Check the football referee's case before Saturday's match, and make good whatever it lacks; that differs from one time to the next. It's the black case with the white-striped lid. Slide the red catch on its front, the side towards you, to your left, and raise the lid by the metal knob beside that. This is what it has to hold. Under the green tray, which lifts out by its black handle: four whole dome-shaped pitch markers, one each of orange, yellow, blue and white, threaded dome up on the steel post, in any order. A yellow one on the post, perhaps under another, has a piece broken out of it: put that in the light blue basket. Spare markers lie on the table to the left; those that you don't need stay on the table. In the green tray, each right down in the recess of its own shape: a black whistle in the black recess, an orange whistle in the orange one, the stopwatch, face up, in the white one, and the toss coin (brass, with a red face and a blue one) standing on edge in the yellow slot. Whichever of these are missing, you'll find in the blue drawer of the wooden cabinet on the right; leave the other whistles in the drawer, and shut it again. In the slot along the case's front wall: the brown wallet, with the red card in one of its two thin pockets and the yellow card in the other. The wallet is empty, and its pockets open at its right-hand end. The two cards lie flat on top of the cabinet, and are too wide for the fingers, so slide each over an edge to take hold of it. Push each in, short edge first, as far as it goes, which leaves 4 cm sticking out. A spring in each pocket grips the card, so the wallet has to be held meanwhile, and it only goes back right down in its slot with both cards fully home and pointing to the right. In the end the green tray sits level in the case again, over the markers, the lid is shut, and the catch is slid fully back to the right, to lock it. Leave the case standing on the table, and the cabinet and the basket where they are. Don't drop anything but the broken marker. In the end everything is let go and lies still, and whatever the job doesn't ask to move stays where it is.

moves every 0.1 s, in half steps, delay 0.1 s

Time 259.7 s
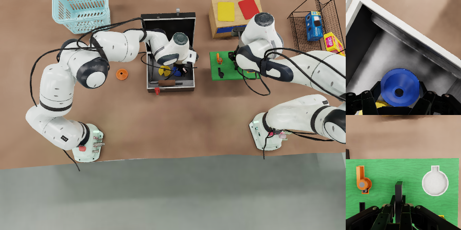C578 R583759377500600500600500504013e632638281 L506803383500600500559500419076e416675335

L499496502
L497494501
L497494498
L495496497
L493496496
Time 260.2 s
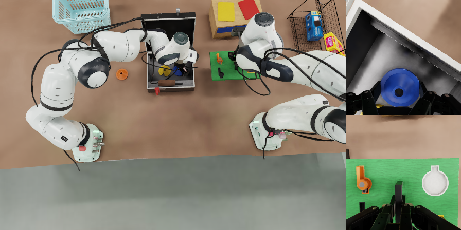C578 R583759377500600500600500504013e632638281 L507804384500600500558500418076e416676336

L493496496
L493496496
L493496496
L493496496
L493496496500500500514
L495496497500500500514
L495496497500500500514
L495498497500500500509
L496498495
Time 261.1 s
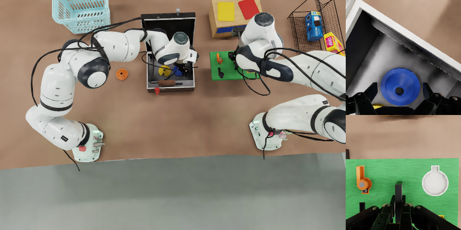C578 R583759377500600500600500504013e632638281 L507803384500600500558500418089e416676336

L495500497
hold
hold
hold
hold
